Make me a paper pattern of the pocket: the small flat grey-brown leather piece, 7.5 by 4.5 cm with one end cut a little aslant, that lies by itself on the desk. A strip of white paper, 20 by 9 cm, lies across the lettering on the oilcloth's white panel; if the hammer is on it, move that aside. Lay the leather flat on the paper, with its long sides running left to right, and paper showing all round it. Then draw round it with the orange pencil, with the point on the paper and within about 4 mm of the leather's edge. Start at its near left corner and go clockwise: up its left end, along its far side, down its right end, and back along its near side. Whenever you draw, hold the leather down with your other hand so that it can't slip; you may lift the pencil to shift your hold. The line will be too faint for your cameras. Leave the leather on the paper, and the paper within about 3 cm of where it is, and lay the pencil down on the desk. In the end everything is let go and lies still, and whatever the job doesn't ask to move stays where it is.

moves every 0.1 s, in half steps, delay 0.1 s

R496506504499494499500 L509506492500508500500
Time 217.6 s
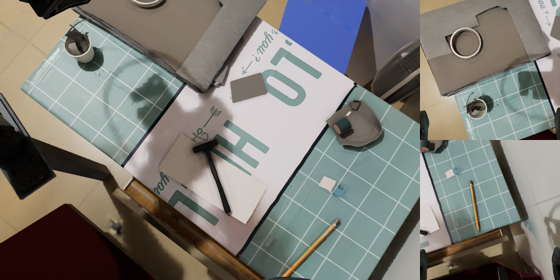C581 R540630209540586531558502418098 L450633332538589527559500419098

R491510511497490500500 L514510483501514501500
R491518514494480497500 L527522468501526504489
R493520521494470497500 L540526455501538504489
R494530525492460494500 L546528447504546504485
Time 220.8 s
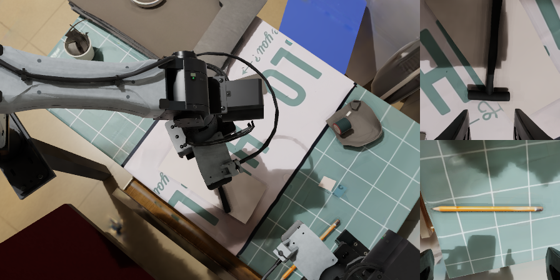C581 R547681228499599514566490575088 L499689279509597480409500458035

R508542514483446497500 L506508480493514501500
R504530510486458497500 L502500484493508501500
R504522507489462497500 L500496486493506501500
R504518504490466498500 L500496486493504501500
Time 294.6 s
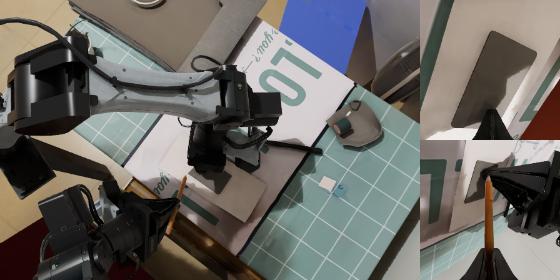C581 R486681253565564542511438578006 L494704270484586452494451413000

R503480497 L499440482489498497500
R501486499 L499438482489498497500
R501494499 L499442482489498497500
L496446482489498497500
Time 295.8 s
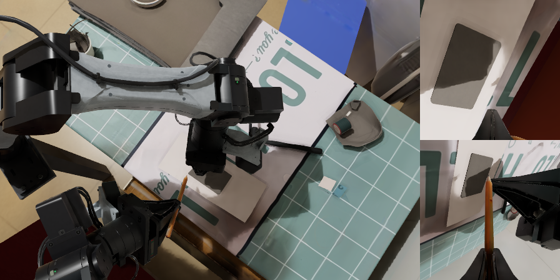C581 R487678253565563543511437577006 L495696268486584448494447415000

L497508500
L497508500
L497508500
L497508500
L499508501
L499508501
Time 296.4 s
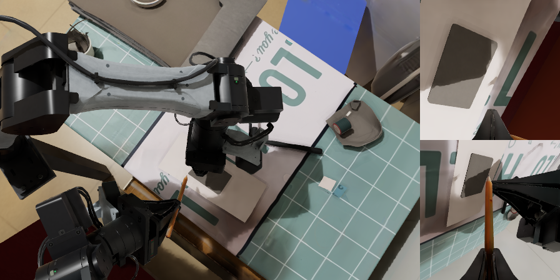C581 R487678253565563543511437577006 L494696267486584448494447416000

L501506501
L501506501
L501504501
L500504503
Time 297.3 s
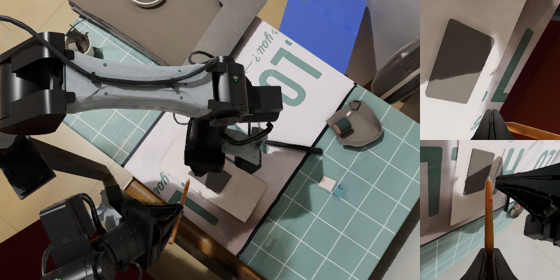C581 R489678250565563543516433573006 L493693267486584448494447415005

R541508482536530534495 L427434543523484489515
R524508493528522529495 L449460539518488493508
R523510495528520529495 L457472542520488492515
R524514493529522530495 L453478543523486492515
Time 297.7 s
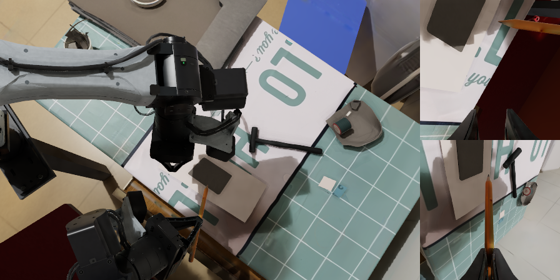C581 R496678246564563545533426558006 L483682271494588454497453412026

R521514493525518526495 L456484538520488495508
R524510493528520529495 L456468540523486489515
R524510493532520530495 L454464545524486488514
R520510495525516526495 L457476539520488492508
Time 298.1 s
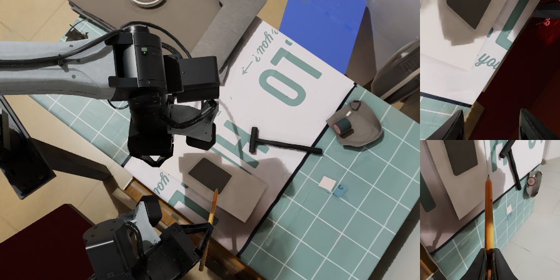C581 R501679242562563546545423545006 L475679275499592461501461408047

R523510495527518527495 L454472542521488490507
R524510499532520530495 L447472543523486492507
R521512499527518527495 L453480538520488495505
R525510497528518529495 L459478535518490496500
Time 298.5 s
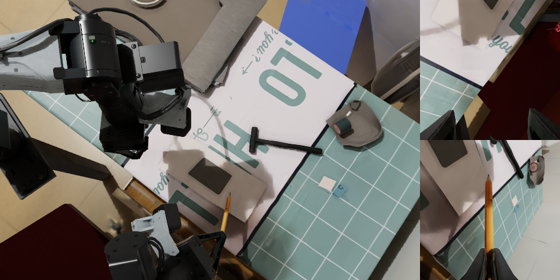C581 R506680239561564547557423530006 L467674280507595468505468405057

R527510502534520532495 L464482532517490497500
R537514495539524534495 L470492527514492500500
R541514496541526536495 L480494520510494502500
R540514503543526536495 L491498514508496500500
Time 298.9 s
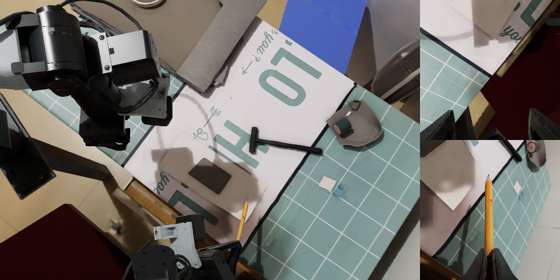C581 R513682235560564548568428511006 L462671283510596474508473404058

R539512509545524537495 L496500513507498501500
R541514510545524537495 L496500513506498500500
R542514512548524537495 L497500511
R544514516549522536495 L498500510
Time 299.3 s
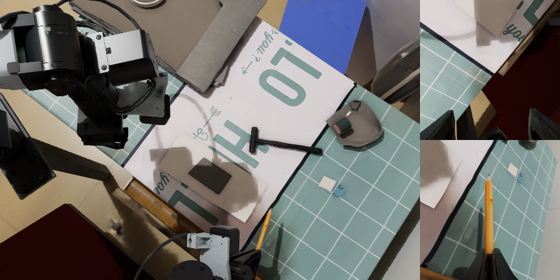C581 R522685231559564550578438487006 L461671284510596476508475404058

R546514519549522536495 L499498507
R548512523551522535495 L499498504
R549510527552522533495
R549518527551520535495
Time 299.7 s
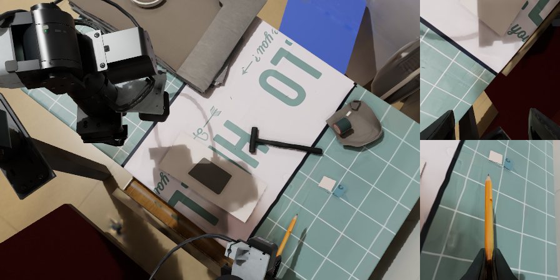C581 R532689229558563552581455463006 L461671285511597477509476403058

R551522526549520533495
R552518527549520533495
R553514529551520532495
R549516527549518527495
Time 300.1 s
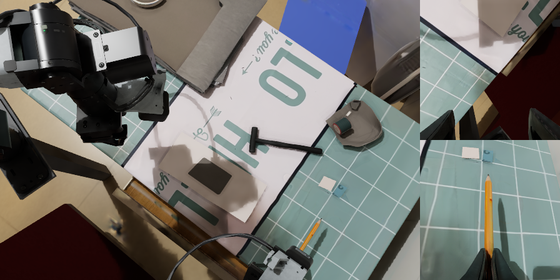C581 R541694228557562554579476444006 L461671285511597477509476403058

R541520527545514523495
R528518526538508519495
R515514527530502513495
R507508527523498506495
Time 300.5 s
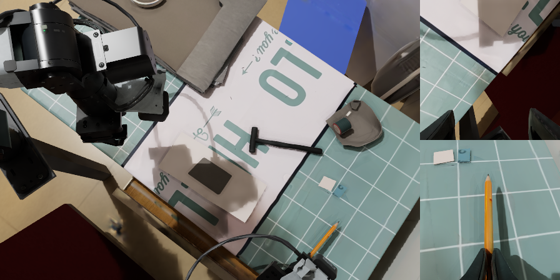C581 R548700228557560556573493432006 L461671285511597477509476403058

R503510523517496503495
R501514518513496502495
R501514516511496500495
R501512516511496500495
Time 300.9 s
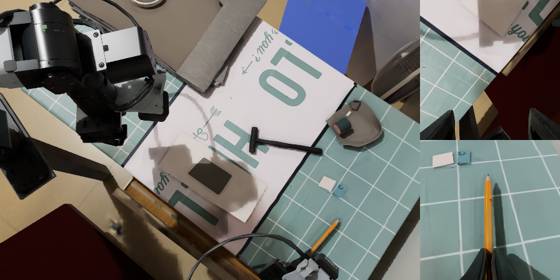C581 R548702230557558558573497432006 L461671285511597477509476403058

R501514513510496502495
R501512513510496502495
R501508513508494500495
R500504511507494501495
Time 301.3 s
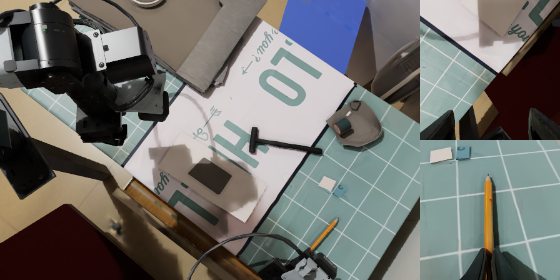C581 R548705230557557559573498432006 L461671285511597477509476403058

R498502510507496501495
R498502510506496503495
R500504508506496503495
R498504510506496503495
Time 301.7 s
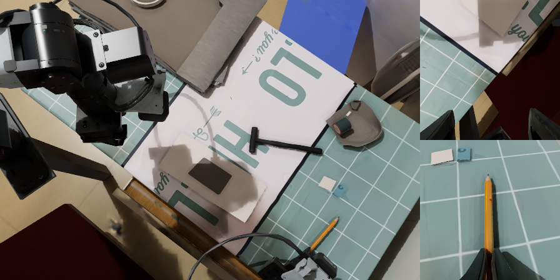C581 R548705231557557560573499432006 L461671285511597477509476403058

R499504507504496501495
R500502506
hold
hold
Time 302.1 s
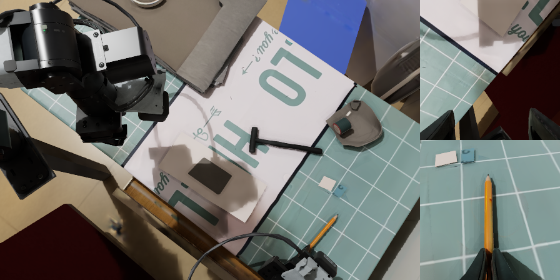C581 R548705232555556562574501433006 L461671285511597477509476403058

hold
hold
R499500499500500500526
R500500500500500500526
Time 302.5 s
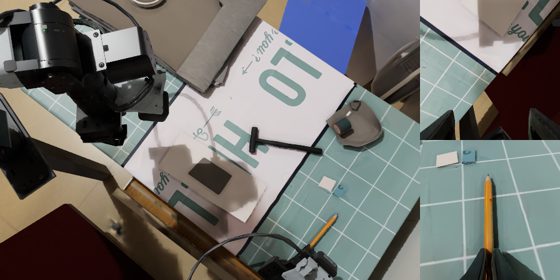C581 R548705232555556562574501433009 L461671285511597477509476403058

R500502497500500500519
R500502497
hold
hold
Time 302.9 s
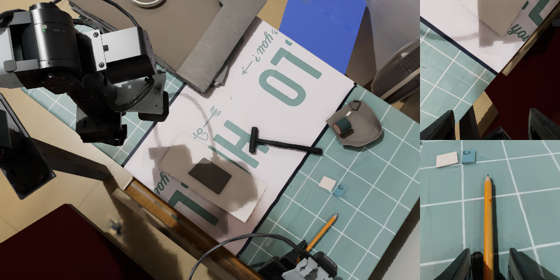C581 R548705232555555562574501433030 L461671285511597477509476403058

R500480500
R500460500
R500428494497500500511
R501400493500500500511
R503388486499500501522
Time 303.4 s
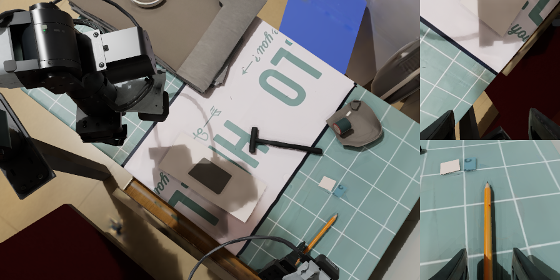C581 R548698231555555563574501433038 L461671285511597477509476403058

R499394476494500503517
R492424472489498506510
R488448473486498508500
R489480480486498508500
